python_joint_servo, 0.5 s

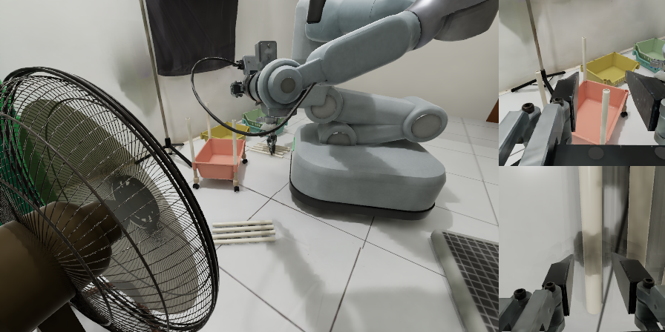R joints -68 40 -18 99 111 -29 56, 159 -260 24, -13 4 -99, -30 -95 0, 34. L joints 149 -40 -95 -108 -69 -18 75, 240 338 529, 49 -85 -19, -86 -50 1, 40. Camera 76 1033 657, 16 -85 -50, -98 -19 0
right.servo_j([-1.193, 0.692, -0.306, 1.721, 1.943, -0.499, 0.972])
right.gripper.move(0.034)
left.servo_j([2.607, -0.691, -1.665, -1.890, -1.200, -0.323, 1.309])
left.gripper.move(0.040)

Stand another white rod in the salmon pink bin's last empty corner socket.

right.servo_j([-1.137, 0.682, -0.391, 1.693, 1.953, -0.463, 0.940])
right.gripper.move(0.004)
